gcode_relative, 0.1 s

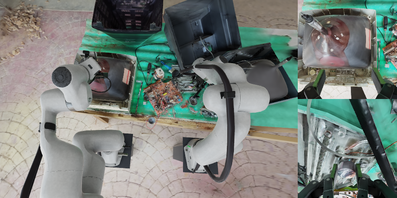R 484 -279 54, -8 28 -96, -91 -41 -4, 40. L 350 358 410, 49 2 -87, 0 -100 -2, 91. Camera -30 52 1172, 32 1 -95, 6 -100 1

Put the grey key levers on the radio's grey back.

T1 G91 G1 X-1.0 Y-8.7 Z8.4 A-0.6 B-1.0 C3.7 S40.4
